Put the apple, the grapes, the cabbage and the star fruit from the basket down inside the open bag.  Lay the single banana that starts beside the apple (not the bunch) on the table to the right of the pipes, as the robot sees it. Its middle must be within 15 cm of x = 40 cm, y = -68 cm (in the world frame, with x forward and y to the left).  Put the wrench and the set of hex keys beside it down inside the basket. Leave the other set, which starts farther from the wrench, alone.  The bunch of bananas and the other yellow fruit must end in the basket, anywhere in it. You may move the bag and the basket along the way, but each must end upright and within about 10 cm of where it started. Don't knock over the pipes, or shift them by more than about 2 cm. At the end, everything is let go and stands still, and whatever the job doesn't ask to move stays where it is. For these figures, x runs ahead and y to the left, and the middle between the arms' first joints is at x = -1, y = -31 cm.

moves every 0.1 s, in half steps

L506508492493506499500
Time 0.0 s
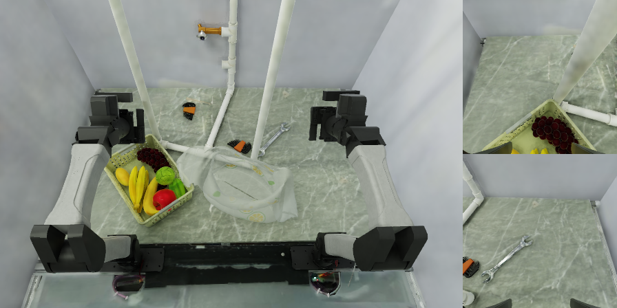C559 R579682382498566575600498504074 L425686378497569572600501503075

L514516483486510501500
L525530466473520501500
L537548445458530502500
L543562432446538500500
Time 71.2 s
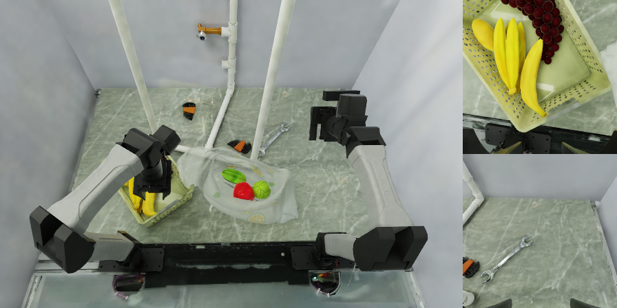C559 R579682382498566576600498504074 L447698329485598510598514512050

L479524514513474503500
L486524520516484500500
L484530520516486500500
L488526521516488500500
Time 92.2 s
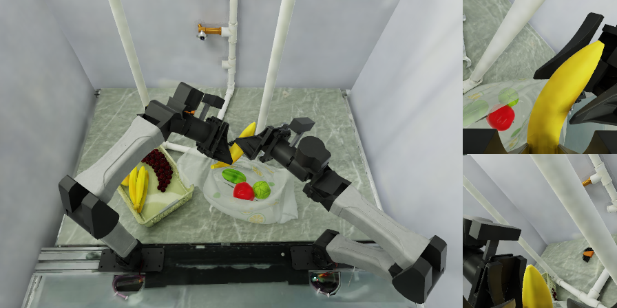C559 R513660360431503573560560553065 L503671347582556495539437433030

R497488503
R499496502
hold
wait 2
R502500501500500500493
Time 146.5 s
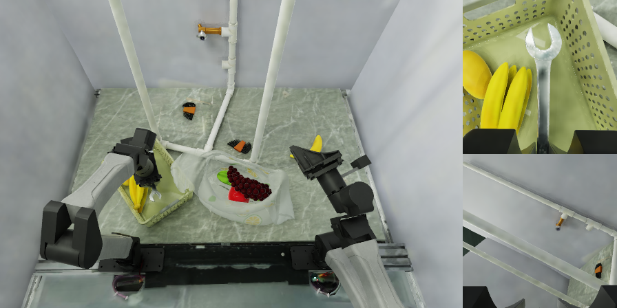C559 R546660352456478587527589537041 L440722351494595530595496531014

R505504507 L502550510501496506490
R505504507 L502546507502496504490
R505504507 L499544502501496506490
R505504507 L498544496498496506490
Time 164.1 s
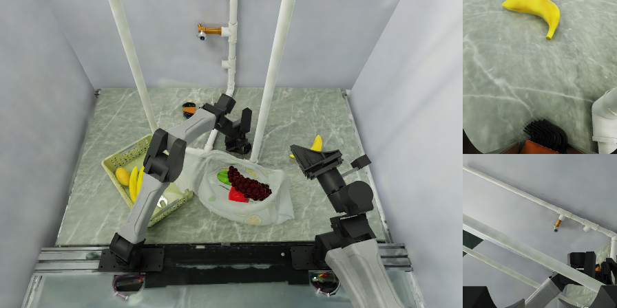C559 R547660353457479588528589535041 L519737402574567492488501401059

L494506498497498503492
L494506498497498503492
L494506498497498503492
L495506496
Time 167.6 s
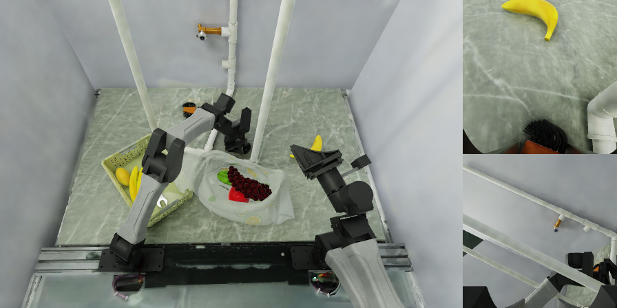C559 R547660353457479588528589535041 L518735401574567492488502401059

L498408499513500493490
L498422499512500494490
L497434497509500495490
L497436497509500495490
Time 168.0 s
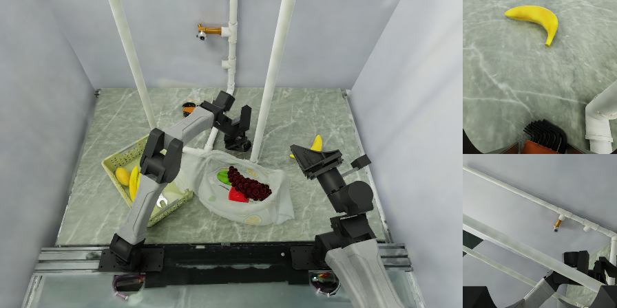C559 R547660353457479588528589535041 L519732402574567494488504401059

L497436497509500495490
L497436497509500495490
L497436497509500495490
L497436497509500495490
L497436497509500495490
L500440500509500495490
L500448503508500496490
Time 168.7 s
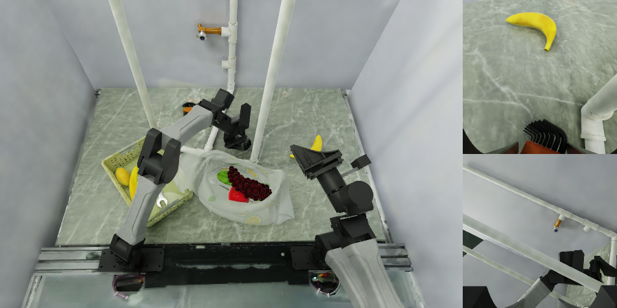C559 R547660353457479588528589535041 L518727401575566495488506401059

L500468503507500498490
L500486500
L500492500
L500492500
L499492502
L499490502
L500490500
L500490500
L500490500
L500490500
L499490502
L500490500
L500490500
L500490500
L498468499505500497490
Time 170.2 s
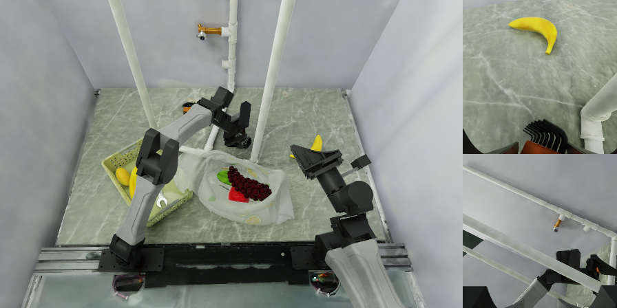C559 R547660353457479588528589535041 L518725401575566496488507401059

L495448496508500496490
L476410488512498494490
L458382482517498495490
L432370476520494498490
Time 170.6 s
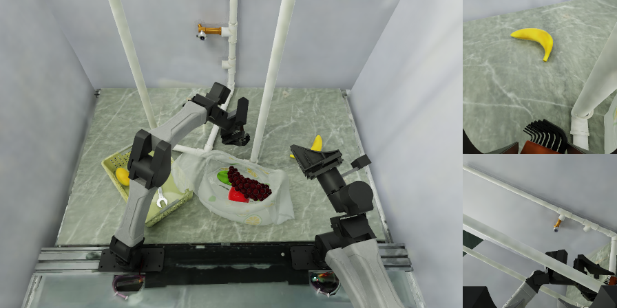C559 R547660353457479588528589535041 L516715398576565498489511401058

L414370479520492501490
L401386476519490502490
L395404474517490504490
L392424464516490505490
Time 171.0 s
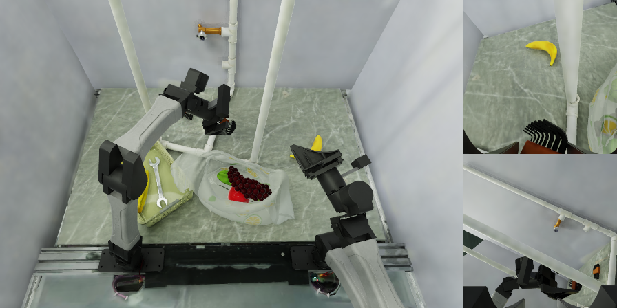C559 R547660353457479588528589535041 L500690394577562512495524403058

L391430460515490507490
L404444463515490507490
L416454468513492506490
L426466471511492506490
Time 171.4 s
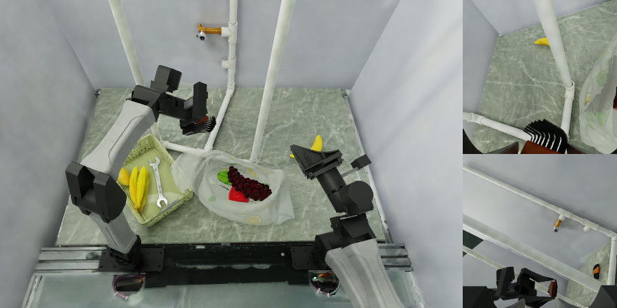C559 R547660353457479588528589535041 L485678388576562521500532405058

L447486480506496505490
L444492477505494507490
L437494472505492507490
L427492466505490507490
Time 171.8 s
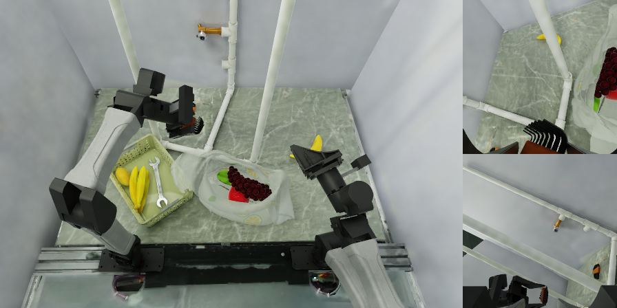C559 R547660353457479588528589535041 L474674382573562528504536407058

L441490475506492505490
L442496473505492504490
L441508468501492506490
L430516459498488506490
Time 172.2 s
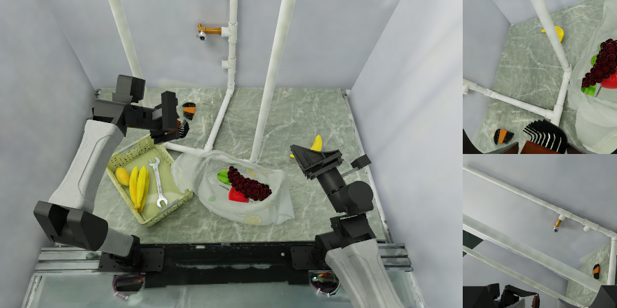C559 R547660353457479588528589535041 L464671375570562534510539409058

L444514467496492505490
L451518463496492505490
L452526458495492503490
L445538447490490502490
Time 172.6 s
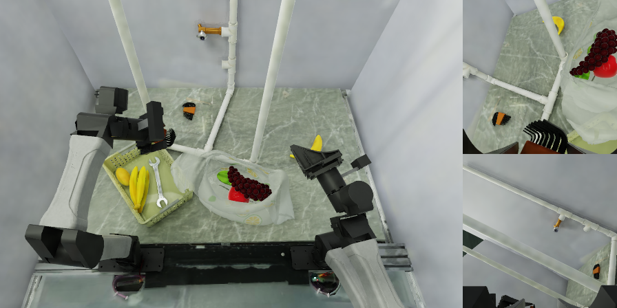C559 R547660353457479588528589535041 L454673368566564539515539409058

L457530460492492501490
L469534459490494497490
L477544455488496496490
L473556445482494493490
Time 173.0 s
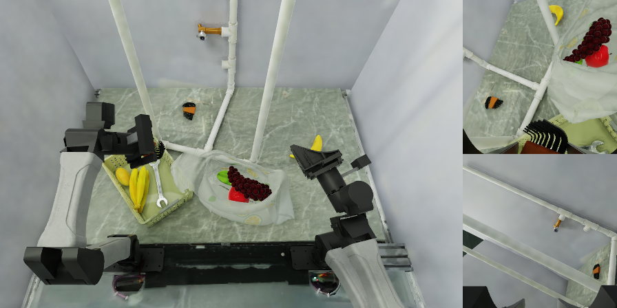C559 R547660353457479588528589535041 L447678359563566541522535409058

L484542459485498493490
L495544462485500490490
L502552460484502487490
L500566449480500486490
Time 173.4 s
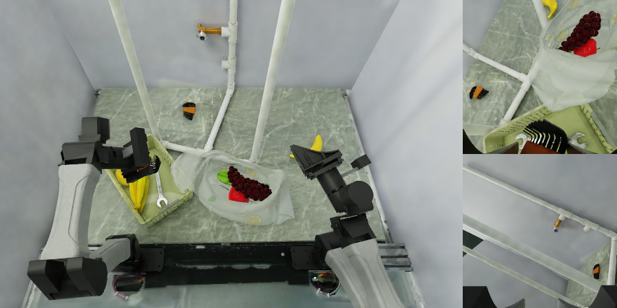C559 R547660353457479588528589535041 L444686351563568538525528407058

L503572448477498484490
L508574455478498482490
L512572463480498484490
L512574489487498487490
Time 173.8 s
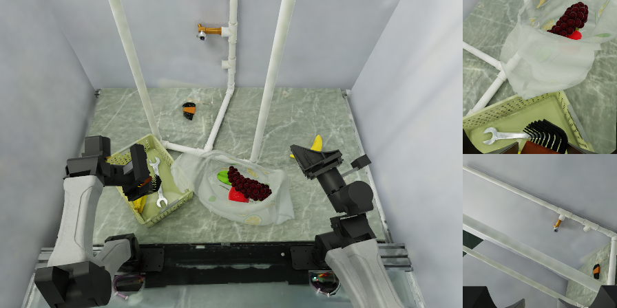C559 R547660353457479588528589535041 L444699342565569530529514405058

L512572517496496489490
L514572540503496490490
L518568554506498492490
L520562558509500492490
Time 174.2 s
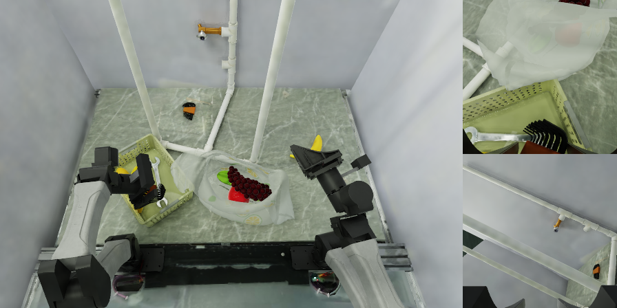C559 R547660353457479588528589535041 L445712342566569529531510405058

L521560560506500492490
L517558555505500494490
L518556551505500494490
L513536541505500494490
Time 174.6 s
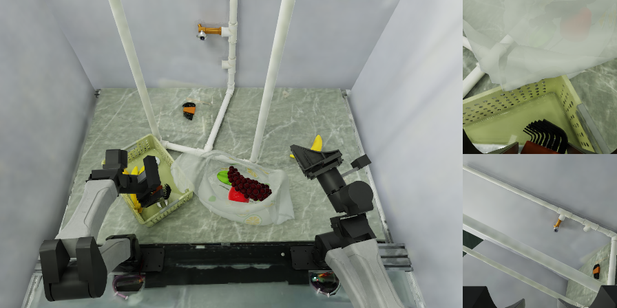C559 R547660353457479588528589535041 L447722346567568528530509405058

L512534536
L512532533501500496490
L513530526
L511532522
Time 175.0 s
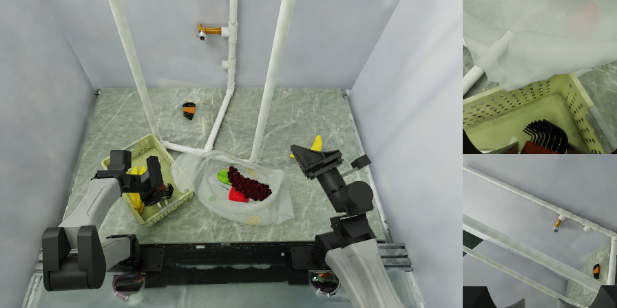C559 R547660353457479588528589535041 L448725349568568529530510405058

L510530523
L508530522
L508524519
L507522513
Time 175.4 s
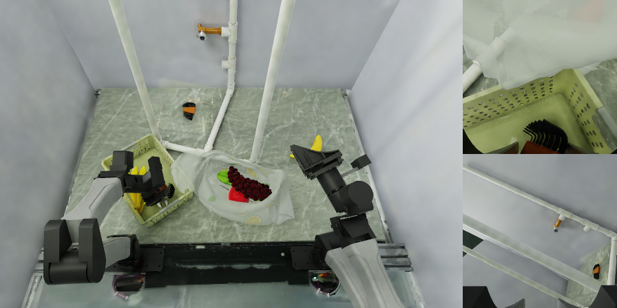C559 R547660353457479588528589535041 L449728350568567529530510405058

L508524509495500496490
L509528502491500498490
L507530501490500497490
L509524502493500497490
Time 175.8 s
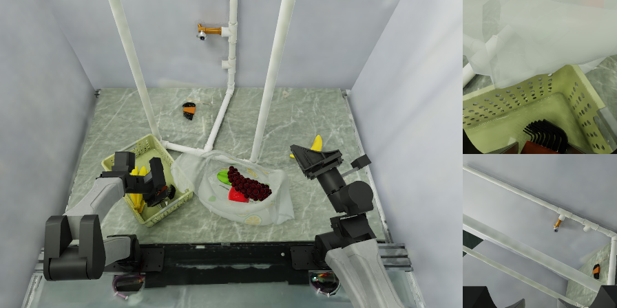C559 R547660353457479588528589535041 L449730349568568527530508405058

L505520504
L505514507
L505512507
L505512507
L505512507
L505512507
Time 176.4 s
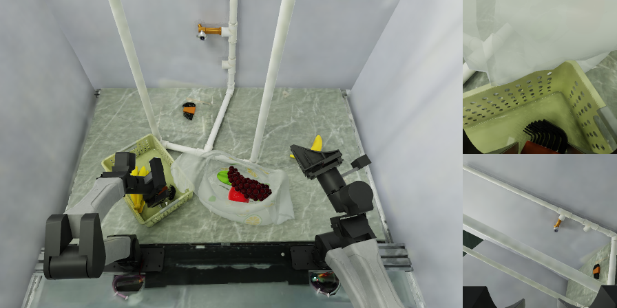C559 R547660353457479588528589535041 L449731349568568527530508405058

L505512507
L505510507
L505504504
L505500504
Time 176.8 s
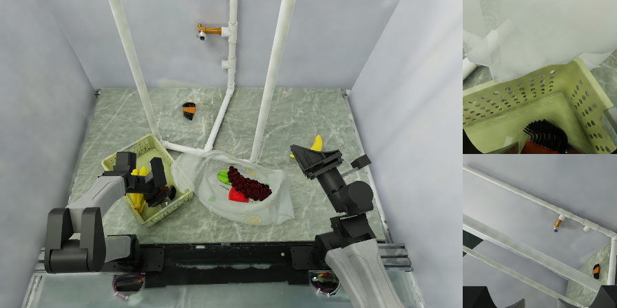C559 R547660353457479588528589535041 L449732350568568526530506405058

L504500501
L506500499
L504500498
L504500498
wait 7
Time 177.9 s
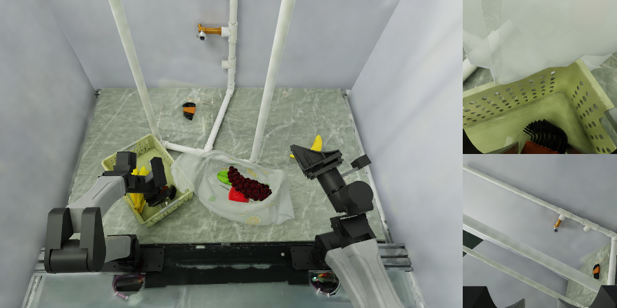C559 R547660353457479588528589535041 L450732350569568527530506405058

L503500500500500500515
L501500498500500500515
L501500498500500500511
hold
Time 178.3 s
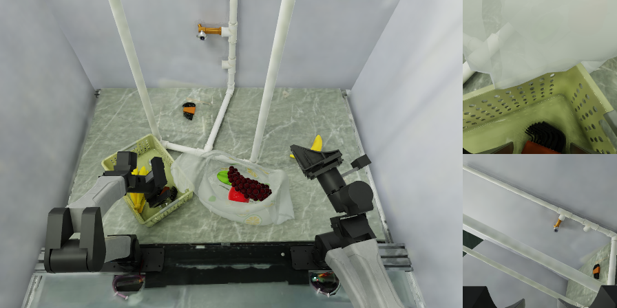C559 R547660353457479588528589535041 L450732350570567526530506405072

L497502497
L497504497
L497504497
L495504496
L495504496
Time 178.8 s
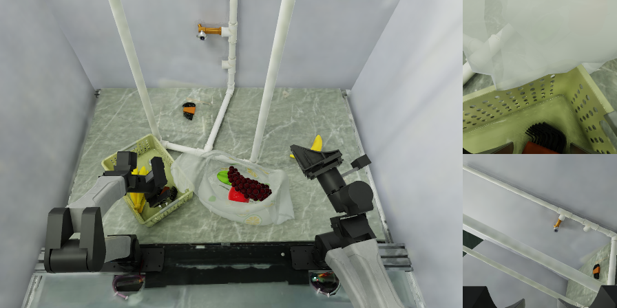C559 R547660353457479588528589535041 L451732351570566527530507405072

L492494491
L490484484495500503500
L486470470492502504500
L484454459490504502500
L476430463493504502500
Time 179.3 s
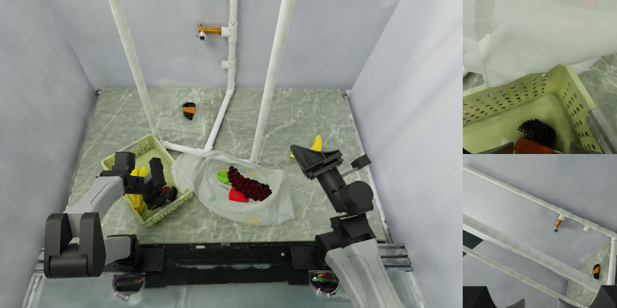C559 R547660353457479588528589535041 L450730347570567524529503404072

L471414463494506501500
L466406465496506502500
L466406462496506502500
L465404464493506502500
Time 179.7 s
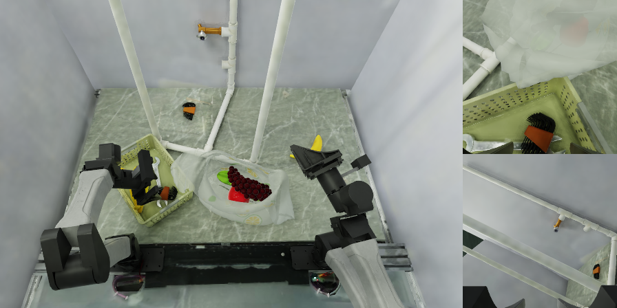C559 R547660353457479588528589535041 L444715346570567525529504405072

L464402465493506502500
L462402480496504502500
L460410488496504502500
L467434494494502501500
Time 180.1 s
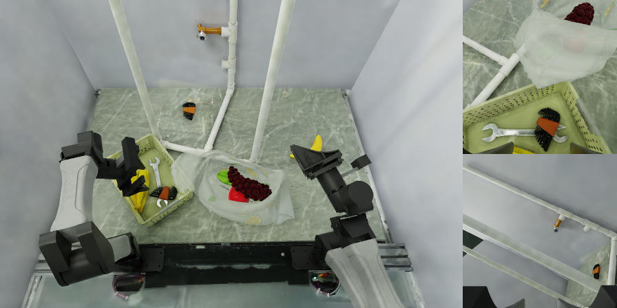C559 R547660353457479588528589535041 L438702348570567527530507405072

L475450495496502502500
L489472488
L494482485
L494488485
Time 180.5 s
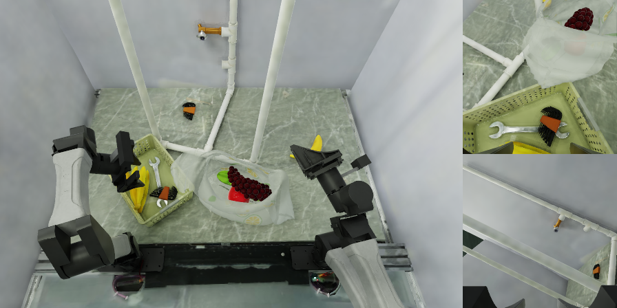C559 R547660353457479588528589535041 L436697349570566527530507405072

L494488488
L495488491
L493488492
L493488492
L493488492
L493488492
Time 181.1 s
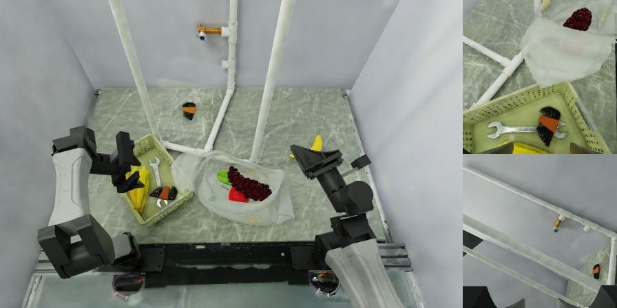C559 R547660353457479588528589535041 L436697348570566526530506405072

L493488492
L494490495
L495496493
L497500495
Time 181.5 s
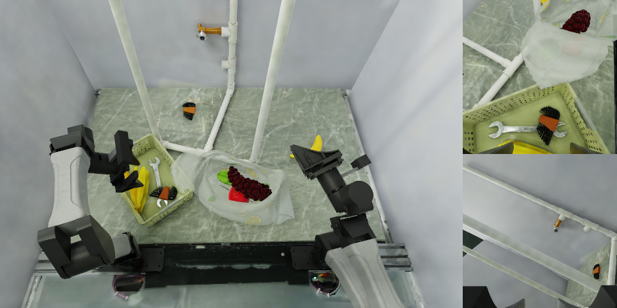C559 R547660353457479588528589535041 L436695348570567526529506405072

L495502496
L497502497
L496502499
L496502499
L496502499
L496502499
L496502499
L496502499
L496502499
L496502499
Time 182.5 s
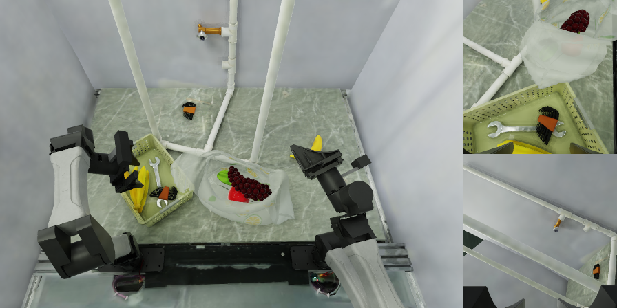C559 R547660353457479588528589535041 L436695348570567526529506405072

L496502499
hold
hold
hold
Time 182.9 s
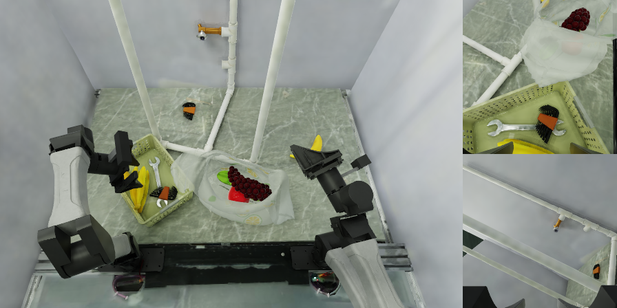C559 R547660353457479588528589535041 L435695347569567525529506405072

hold
hold
hold
hold
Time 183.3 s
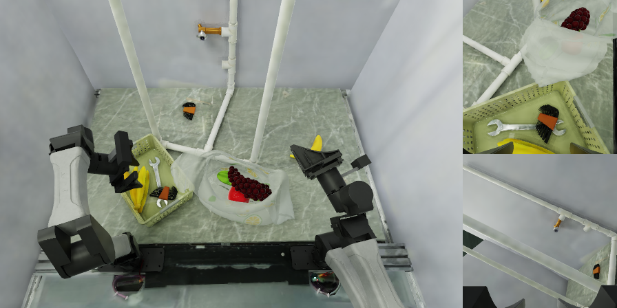C559 R547660353457479588528589535041 L435695347569567525529506405072

hold
hold
hold
hold
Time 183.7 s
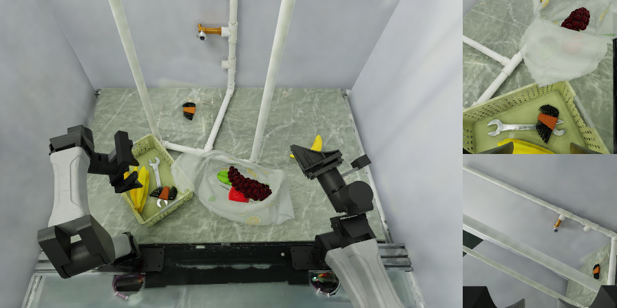C559 R547660353457479588528589535041 L435695347569567525529506405072

hold
hold
hold
hold
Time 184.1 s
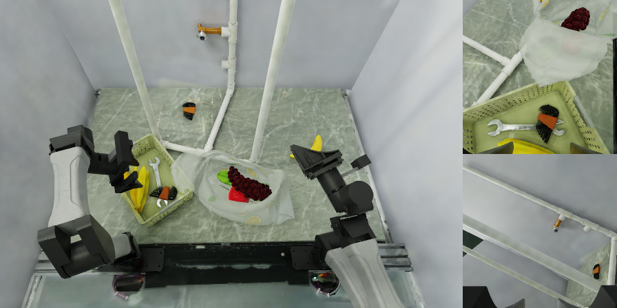C559 R547660353457479588528589535041 L435695347569567525529506405072

done
